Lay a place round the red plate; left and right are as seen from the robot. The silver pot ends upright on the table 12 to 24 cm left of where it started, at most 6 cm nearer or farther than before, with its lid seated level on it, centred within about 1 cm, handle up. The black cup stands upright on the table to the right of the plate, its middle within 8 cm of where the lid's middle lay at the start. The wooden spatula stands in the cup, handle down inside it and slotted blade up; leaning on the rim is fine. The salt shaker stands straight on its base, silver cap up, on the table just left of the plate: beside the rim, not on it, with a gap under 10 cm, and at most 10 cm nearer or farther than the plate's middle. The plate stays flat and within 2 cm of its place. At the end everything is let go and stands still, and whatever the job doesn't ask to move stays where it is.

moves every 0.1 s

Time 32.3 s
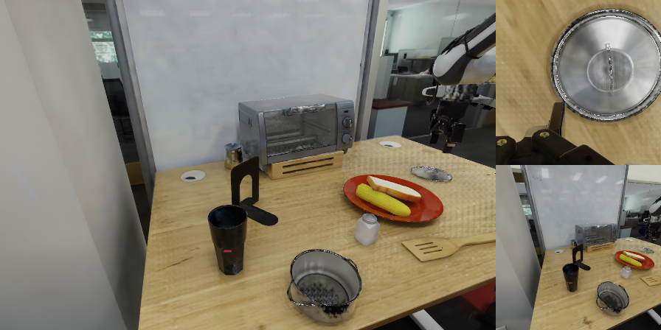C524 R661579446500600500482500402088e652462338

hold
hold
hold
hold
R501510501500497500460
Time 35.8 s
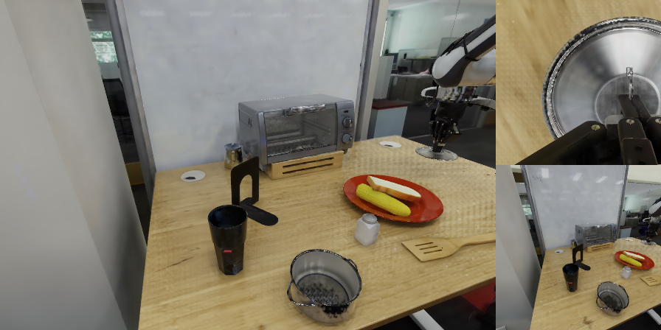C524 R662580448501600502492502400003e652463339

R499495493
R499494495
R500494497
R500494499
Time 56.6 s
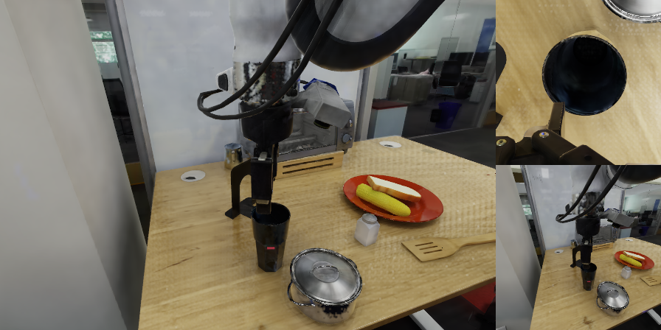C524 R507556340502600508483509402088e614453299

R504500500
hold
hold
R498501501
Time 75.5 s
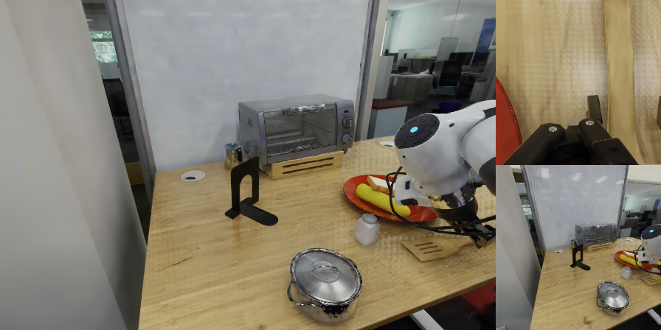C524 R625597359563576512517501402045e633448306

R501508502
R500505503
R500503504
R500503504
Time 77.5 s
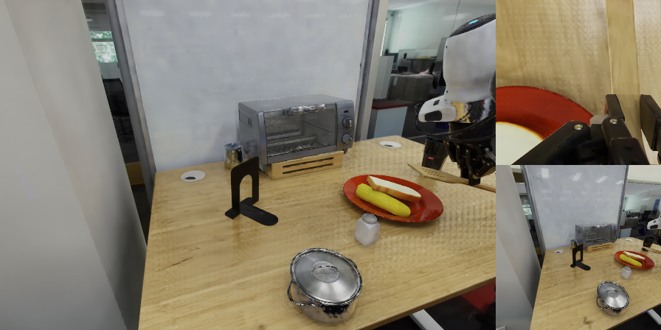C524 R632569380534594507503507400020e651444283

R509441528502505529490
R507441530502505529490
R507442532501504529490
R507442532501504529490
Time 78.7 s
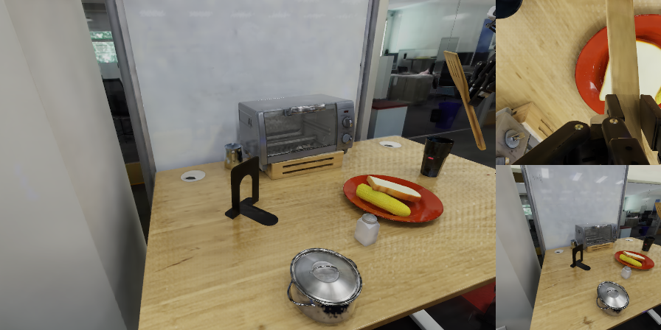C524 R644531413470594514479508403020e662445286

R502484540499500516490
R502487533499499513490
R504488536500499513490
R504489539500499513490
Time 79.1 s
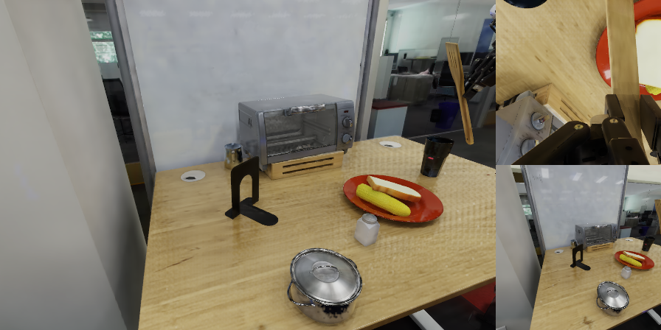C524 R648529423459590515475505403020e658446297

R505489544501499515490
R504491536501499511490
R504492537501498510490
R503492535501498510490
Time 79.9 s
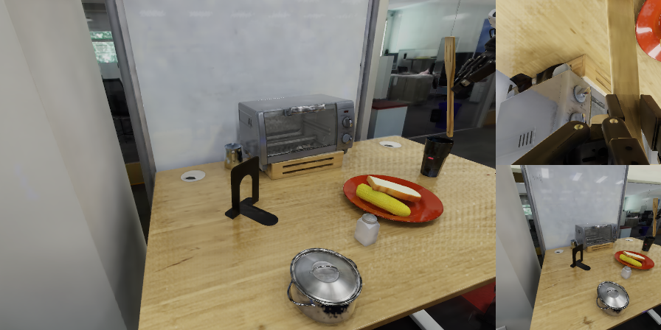C524 R653528442445582517470501404020e648451319

R499489516502497506490
R498489513502498506490
R497488512502498506490
R497488512502498506490
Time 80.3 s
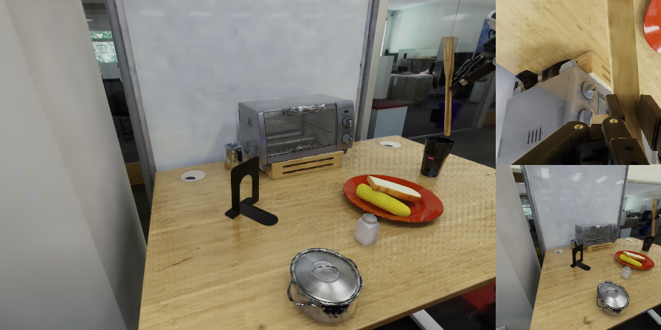C524 R654528445443580517470499405020e647453324

R497488512503498506490
R497488512503498506490
R496489510503497506490
R494489507503497505490
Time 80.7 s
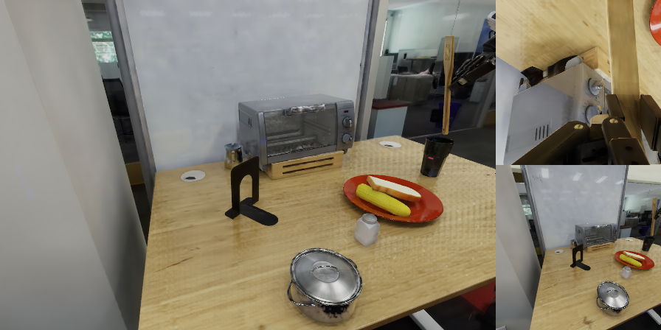C524 R656527448441579518469499405020e647455327

R493489505502497504490
R492488503502497504490
R491487502503497504490
R492487502503497504490
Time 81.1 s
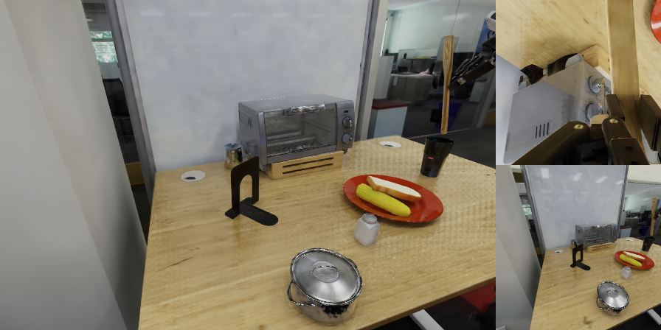C524 R655527449440578518470499405020e647456328

R494490501502498503490
R496493500501499502490
R498497500
hold
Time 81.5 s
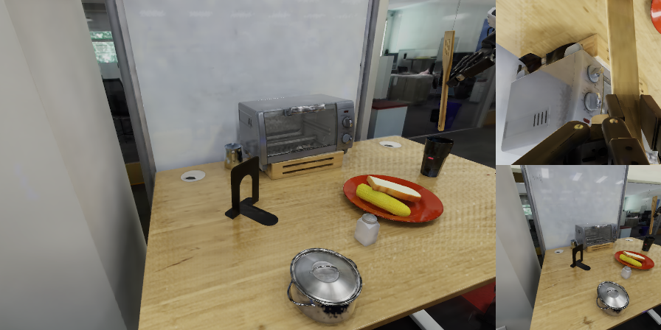C524 R654524449438577518471500404020e647456329

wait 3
R501510499
R501520499
R502532499
R501540499
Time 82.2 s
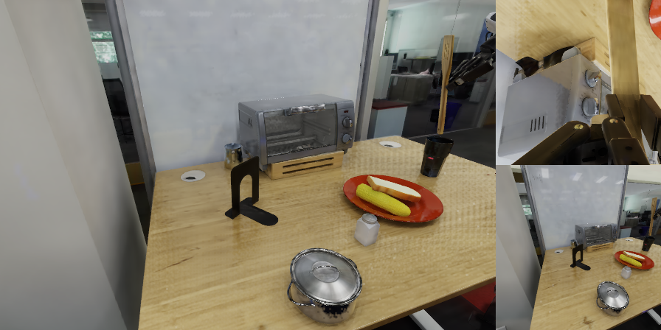C524 R654529448438577517472499404020e647457330

R502545500
R502546501
R502545501
R502544501
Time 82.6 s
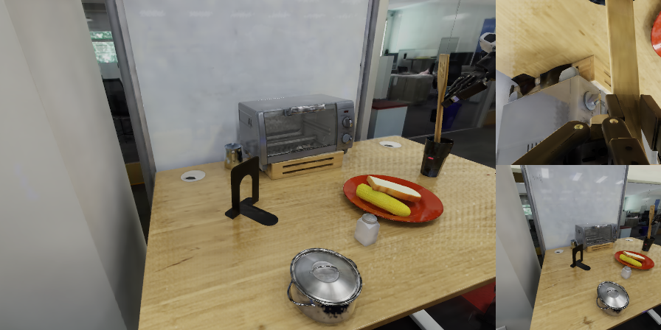C524 R654542448438576516473498404020e646459333

R502540501
R501537500
R501534500
R500532501
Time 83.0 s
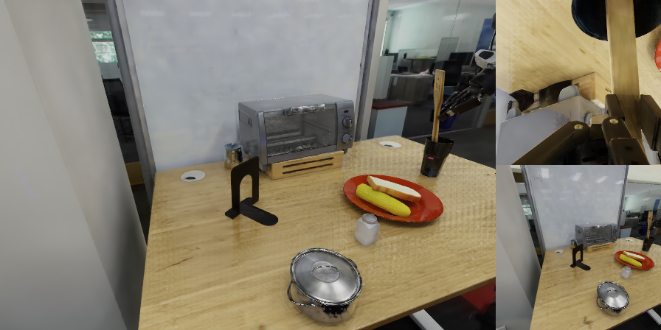C524 R654552448437576516473498404020e645461337

R499529501
R499526501
R499524501
R499522501
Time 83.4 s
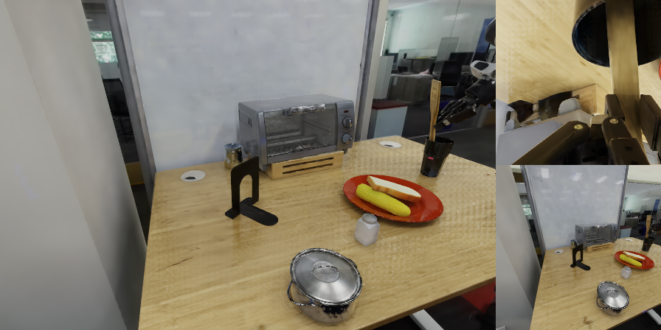C524 R654559449437576516473498404020e645463339

R499516500
R500510500
R501506500
R501503500
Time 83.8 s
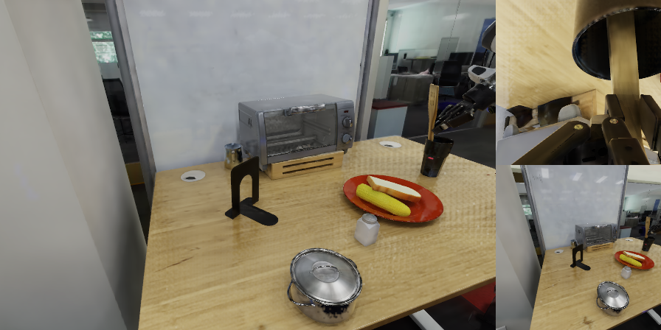C524 R653562449437576516473498404020e645464340

R501503499
R501503499
R500502499502501500529
R499500498501500500529
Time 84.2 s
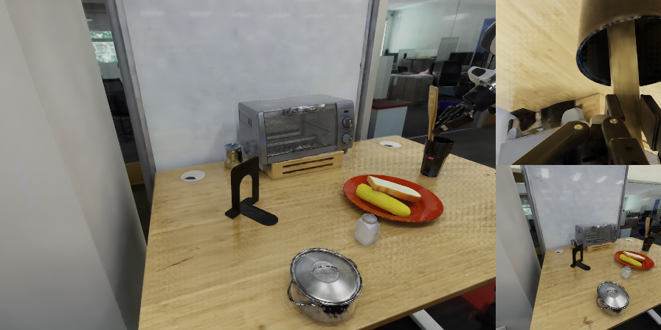C524 R654563449438577518472499404025e645464340

R499498497501500500528
R499496498501500500519
R499496498500500500510
R499497498
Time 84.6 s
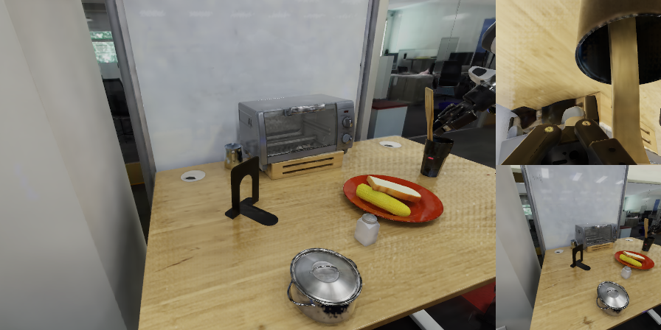C524 R654563449438576519471500404048e645464339

R506494496
R512491495
R524482491
R535473487
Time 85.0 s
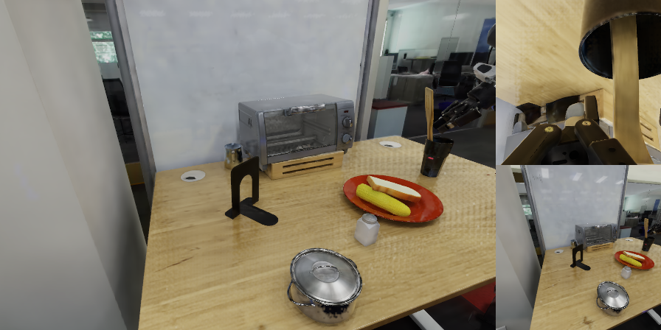C524 R657560449438576520470501405048e646462338

R541466483498499500527
R544462482498498500527
R538467485498498500536
R530474488497497499527
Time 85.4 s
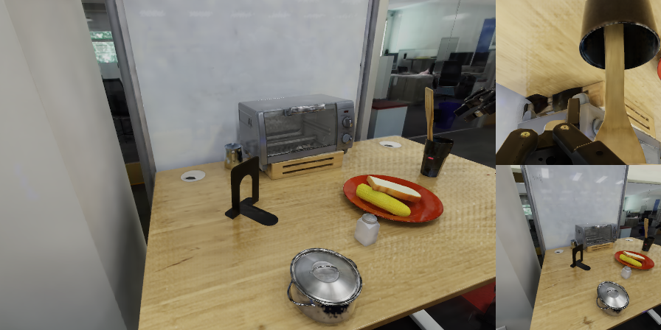C524 R669549445438575522469502405074e651459334

R517486493497497499519
R508495496496497498510
R503501498496497498500
R502503498496497498500
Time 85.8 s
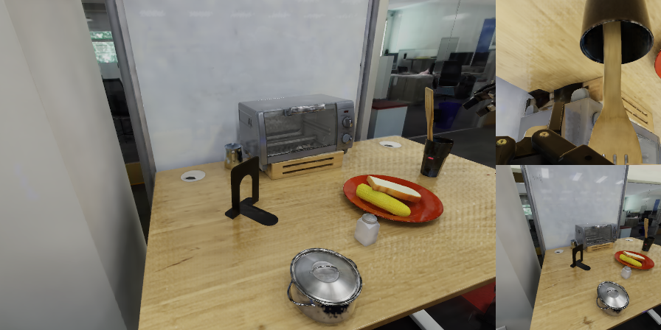C524 R672546444437574523469503405088e652459333

R502503498496497498500
R502503498496497498500
R503503500496498498500
R504503501497499498500
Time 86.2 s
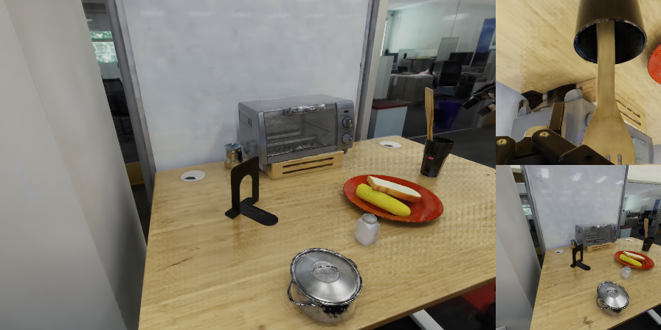C524 R672546443437575520472501404088e652459333

R504503502497500498500
R502503502
R500501502
hold
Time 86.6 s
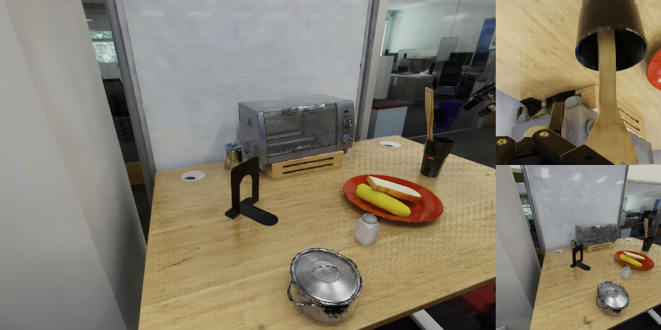C524 R672547443438577518472500404088e652460335

hold
hold
R500499498
hold
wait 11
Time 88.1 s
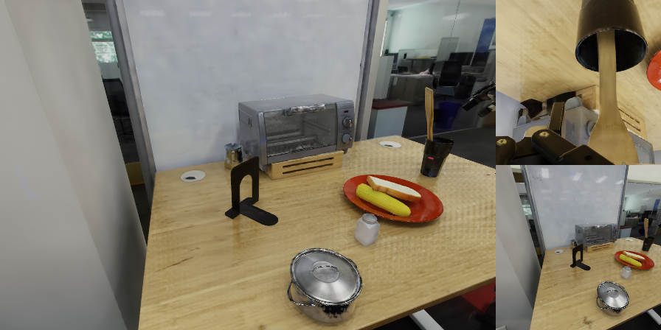C524 R673547443439577518471499404088e652460335

hold
hold
hold
hold
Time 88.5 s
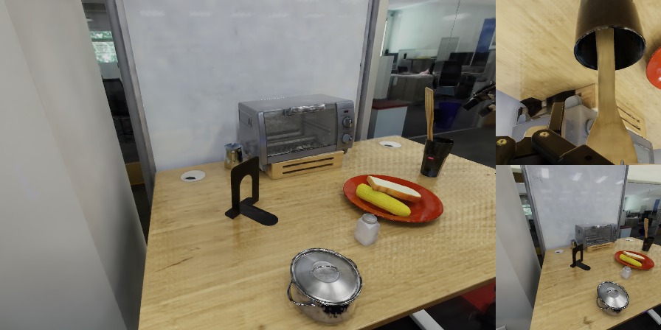C524 R672547443438577518471499404088e652460335

done
